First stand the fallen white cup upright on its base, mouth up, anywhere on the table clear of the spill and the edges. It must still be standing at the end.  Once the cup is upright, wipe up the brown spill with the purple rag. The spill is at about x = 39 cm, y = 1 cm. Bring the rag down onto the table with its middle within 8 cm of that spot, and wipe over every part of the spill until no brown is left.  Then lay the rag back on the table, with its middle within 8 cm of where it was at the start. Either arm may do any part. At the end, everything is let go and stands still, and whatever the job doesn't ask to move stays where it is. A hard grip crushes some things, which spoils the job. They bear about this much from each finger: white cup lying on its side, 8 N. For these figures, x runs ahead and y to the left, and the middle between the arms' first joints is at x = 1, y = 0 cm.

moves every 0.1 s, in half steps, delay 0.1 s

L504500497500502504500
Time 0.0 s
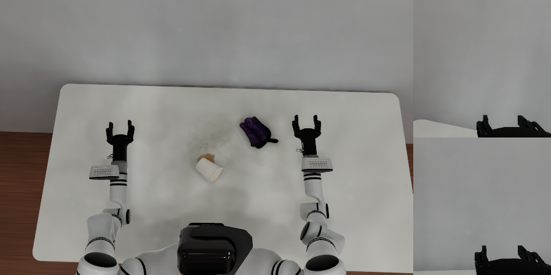C572 R589794365499499600600504501062e576749258 L423795360495501600599485505063e427752258

L506500497501506507500
L514500491500510513500
L522500489498514521500e466494491
L522502484498518526500
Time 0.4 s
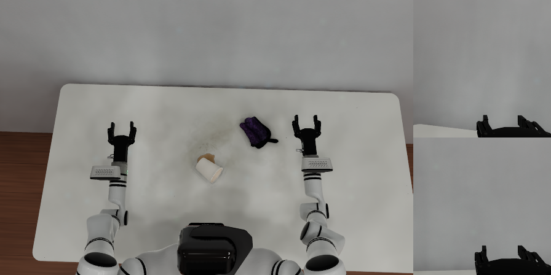C572 R589794365499499600600504501062e576749258 L426796359501501600600493499063e425752258

L511500483498520530500e455488490
L523502483499522531500
L521502482499522531500e455482490
L524502481498522533500
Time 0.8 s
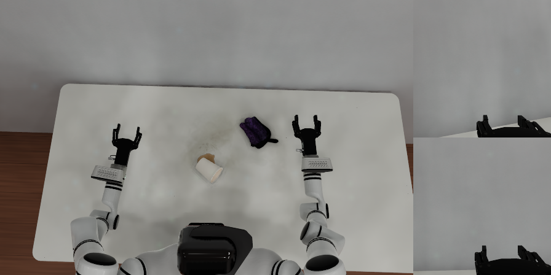C572 R589794365499499600600504501062e576749258 L432796356515504599598515484063e415749256

L521500482497520532500
L518502483497520532500
L519502481499522531500
L520502483499522531500
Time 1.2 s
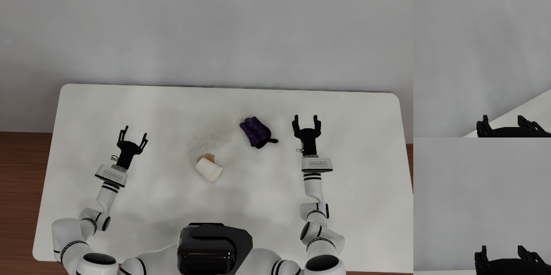C572 R589794365499499600600504501062e576749258 L438796352529511595588537469063e405743255

L525502484498522533500e458468489
L524500485498522533500e459466487
L520506479497522532500
L508502489497512519500
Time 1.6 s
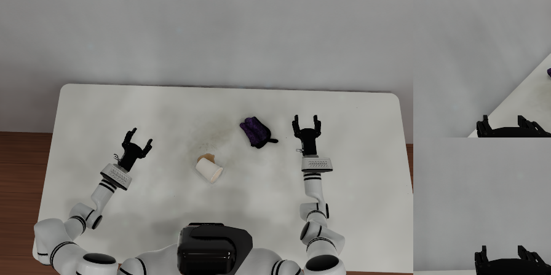C572 R589794365499499600600504501062e576749258 L444797348541520589571555456063e398737254

L508500493498510517500
L515500490499512520500
L515498490500514518500
L505500496501508512500
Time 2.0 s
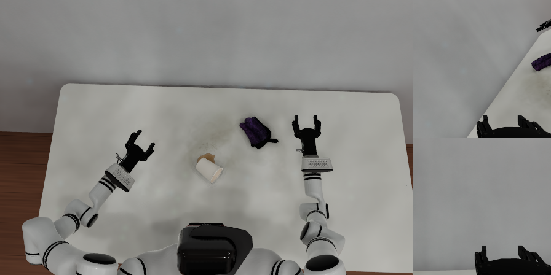C572 R589794365499499600600504501062e576749258 L447797346545527585559563449063e393732254

L506500497501506512500e492494494
L513500493500508513500e490490493
L510504489498510512500
L503502495498506508500
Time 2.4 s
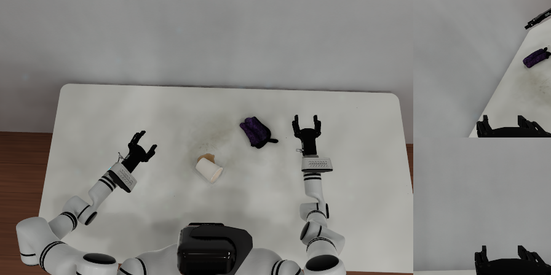C572 R589794365499499600600504501062e576749258 L449797345548531582550568446063e391729254

L506500497500506509500
L507500495500506509500
L503498499500504504500
hold
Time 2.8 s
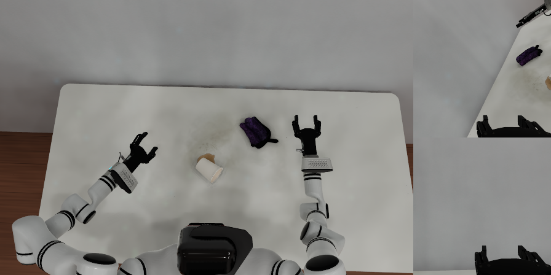C572 R589794365499499600600504501062e576749258 L451798344549534580544570443063e390727255

hold
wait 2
L504498500498502504500
L506498501497502505500
L511494506498504508500
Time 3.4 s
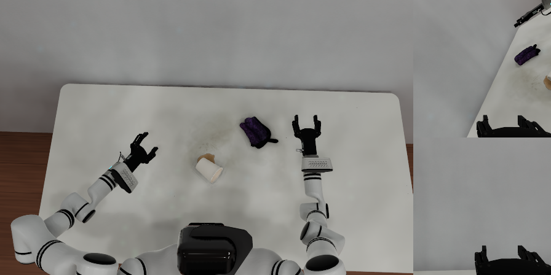C572 R589794365499499600600504501062e576749258 L451797344550536579541570442063e389725255

L513496505494506511500
L520492506492508516500
L523490508490510519500
L528488508488512523500
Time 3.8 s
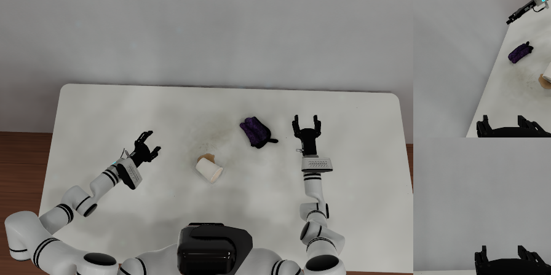C572 R589794365499499600600504501062e576749258 L455797344550544575532571437063e388722258

L531488510488514527500
L537486508485516528500
L539488507485518528500
L542486506487518529500
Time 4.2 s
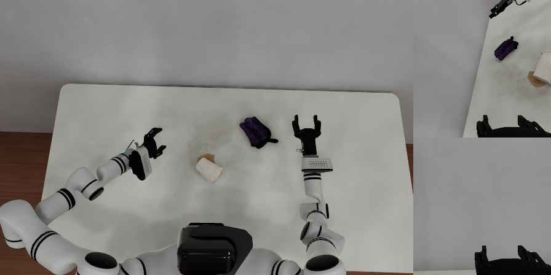C572 R589794365499499600600504501062e576749258 L462795345547561564511568427063e388715265

L545490501486516531500
L550498490488516532500
L557506482490516531500
L564514473492516532500
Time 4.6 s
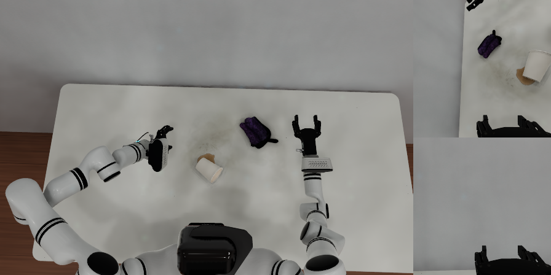C572 R589794365499499600600504501062e576749258 L469795345537577552488560421063e395709278

L568518466494516533500
L568526457495514531500
L563528454495512527500
L553524460496512520500
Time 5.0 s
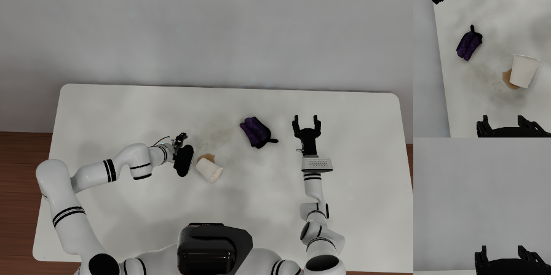C572 R589794365499499600600504501062e576749258 L482800337520587545467550420063e412711290

L549526463498510521500
L549532458499508524500
L552526457499510520500
L545522463498510517500
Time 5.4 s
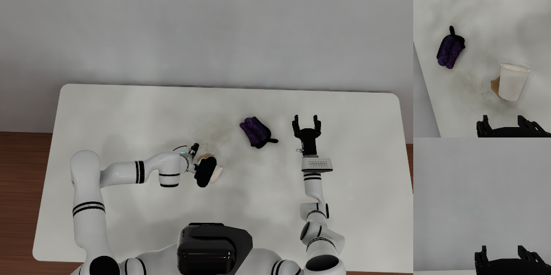C572 R589794365499499600600504501062e576749258 L489805331510589544457543421063e427713295

L537522468499508515500
L535520469498506512500
L523512478498504508500
L517510482498502508500
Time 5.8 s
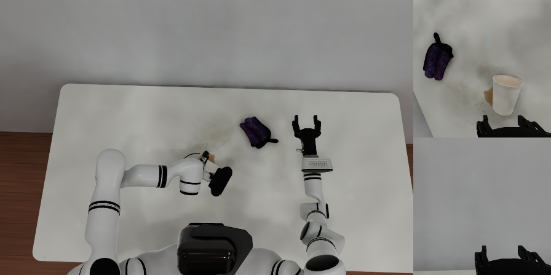C572 R589794365499499600600504501062e576749258 L495809326502590543449538423063e440715296

L514512482498502508500
L517510482499504506500
L513508484499504506500
L512508486
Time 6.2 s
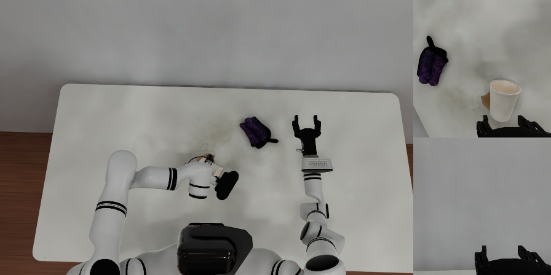C572 R589794365499499600600504501062e576749258 L497811323498590543446535423063e446716296

L512508486497502505500
L509508487499502506500
L511506488
L506504492
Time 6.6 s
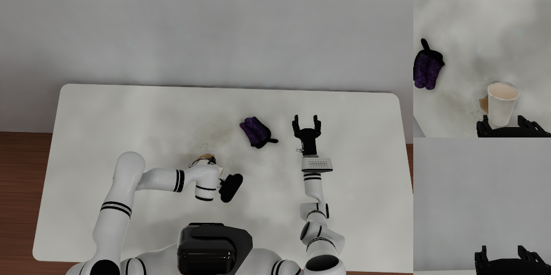C572 R589794365499499600600504501062e576749258 L499812321496591542444533424063e450717295

L502502496
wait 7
L496506503
L492512507
L490522511
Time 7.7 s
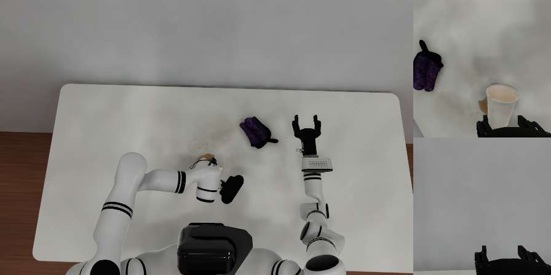C572 R589794365499499600600504501062e576749258 L499813321496590542444533424063e451718295

L488530514497502501500
L491534513
L495530509
L500522504
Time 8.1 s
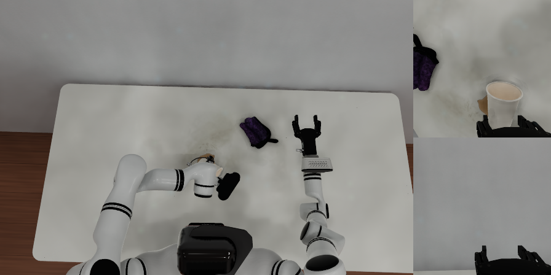C572 R589794365499499600600504501062e576749258 L497818324495591542443532424063e450720294

L500518504
L500518504
L501516503
L502512501
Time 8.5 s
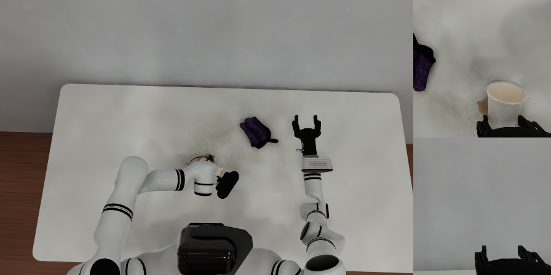C572 R589794365499499600600504501062e576749258 L497822326495591542443532424063e450722293

L502512501
L501514503
L499510502
L500506500
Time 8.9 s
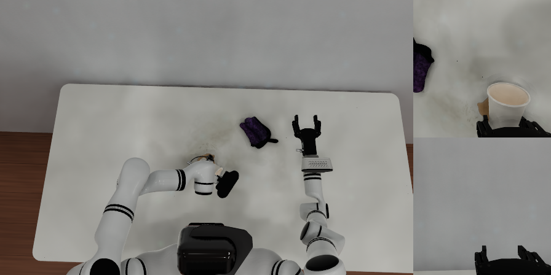C572 R589794365499499600600504501062e576749258 L497824327495591542443532424063e451723292

L500506500
L500506500
hold
L501502498500500500495
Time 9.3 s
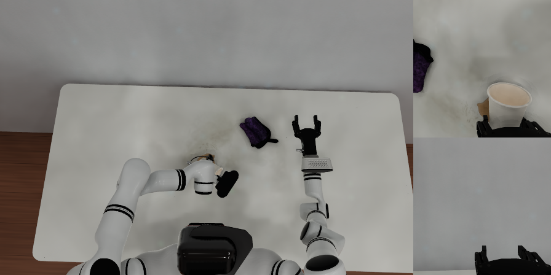C572 R589794365499499600600504501062e576749258 L497825327495591542443532424063e451723292

L502502496500500500495
L499500497500500500495
L498500499500500500495
L499500502500500500495
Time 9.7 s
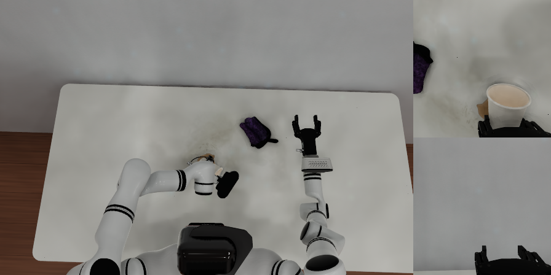C572 R589794365499499600600504501062e576749258 L497825327496591542443532424057e451723292

L499500502500500500495
hold
hold
L500500500500500500508
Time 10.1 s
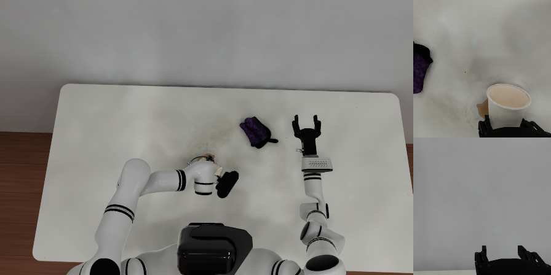C572 R589794365499499600600504501062e576749258 L497825327496591542443532424056e451723292

hold
hold
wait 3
L500492500
L499484497
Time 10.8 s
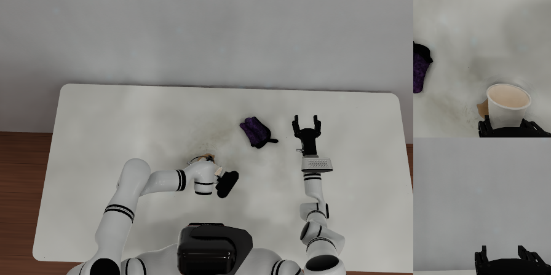C572 R589794365499499600600504501062e576749258 L497825327496591542443532424056e451723292

L501464498
L501452498
L496450500501494494500
L489454499501490489500
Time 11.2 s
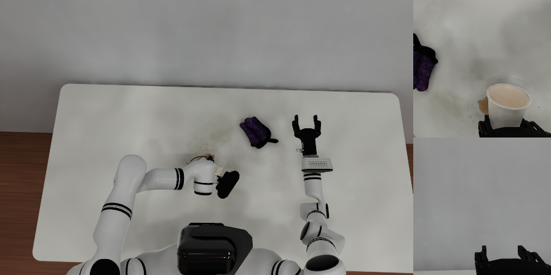C572 R589794365499499600600504501062e576749258 L497818325496591541444532424056e448720294

L479470500502486483500
L472486501503482477500
L465500497501480473500
L463506497500478470500
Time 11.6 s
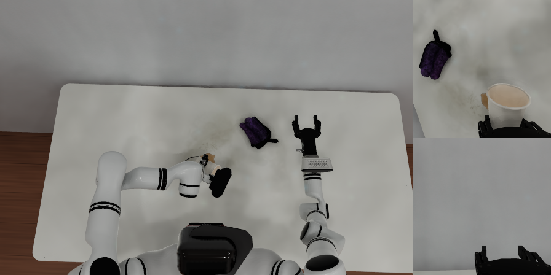C572 R589794365499499600600504501062e576749258 L494813324505591542458540419056e436719295

L461508497501476469500
L460508495501476469500
L461510493500476470500
L461510493500476470500
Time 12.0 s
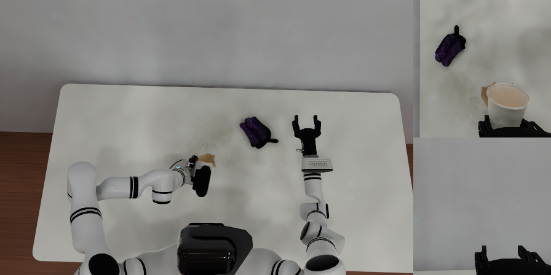C572 R589794365499499600600504501062e576749258 L488814323519588544482547414056e417724287

L463508494501476469500
L461508493500476470500
L462508491500476470500
L463508492501476469500
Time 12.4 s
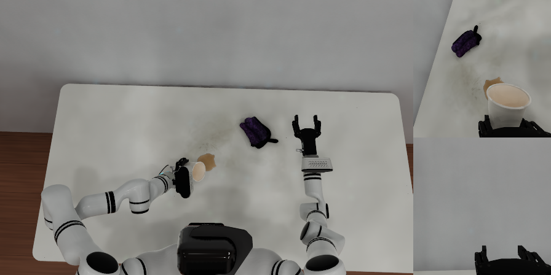C572 R589794365499499600600504501062e576749258 L481815321530582549508549413056e403729272

L463510489499476468500
L462512491498476470500
L462512491500476470500
L463510489500476470500
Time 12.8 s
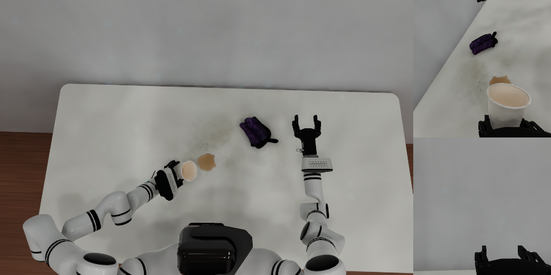C572 R589794365499499600600504501062e576749258 L475817320540574555533544416056e395734254

L467510485499476468500
L471508487499476468500
L470510489499476468500
L472508490499476468500
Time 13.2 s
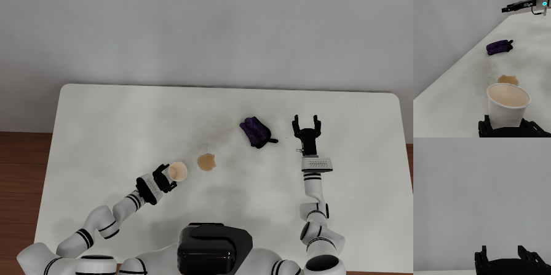C572 R589794365499499600600504501062e576749258 L467818319546564562556534424056e395738238

L472508490499476468500
L472506492500476466500
L474504493500478470500
L480502494500482475500
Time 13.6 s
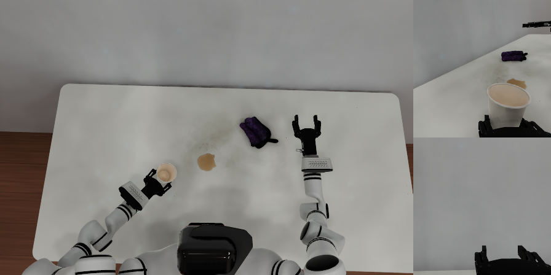C572 R589794365499499600600504501062e576749258 L461820317548554569574519435056e398741229

L486500497501484480500
L491500500501490489500
L496500500501494489500
L491500500500492487500
